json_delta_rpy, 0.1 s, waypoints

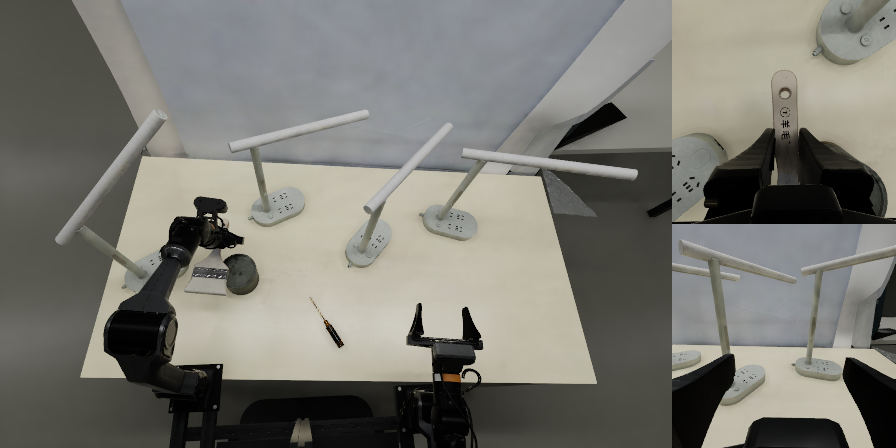R 196 -283 252, 100 2 -1, 2 -100 1, 99. L 375 290 110, 34 0 -94, -2 -100 -1, 23. Camera 0 9 1066, 43 -4 -90, 8 -99 8

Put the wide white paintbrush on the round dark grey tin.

{"left": {"position": {"x": 1.0, "y": -25.0, "z": 12.3}, "rotation": {"roll": 0.0, "pitch": -3.0, "yaw": 2.0}, "grip": 0.00}}
